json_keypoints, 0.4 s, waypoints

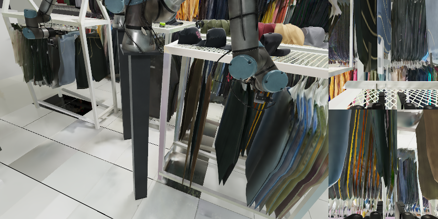R 559 -537 -123, 53 76 -37, -82 57 0, 21. L -461 631 -83, 67 74 -5, -74 67 0, 20. Camera -152 -1201 197, 29 81 -51, 95 -29 7
{"right": {"points": [495.2, -628.0, -79.4, 575.8, -548.1, -123.4, 542.5, -524.9, -123.5]}, "left": {"points": [-541.1, 542.0, -76.6, -475.7, 644.4, -83.3, -446.0, 617.5, -83.1]}}

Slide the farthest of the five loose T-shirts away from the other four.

{"right": {"points": [508.8, -618.2, -82.3, 589.0, -538.2, -126.9, 555.8, -515.2, -126.9]}, "left": {"points": [-538.9, 543.4, -75.0, -473.2, 645.6, -81.3, -443.8, 618.9, -81.3]}}
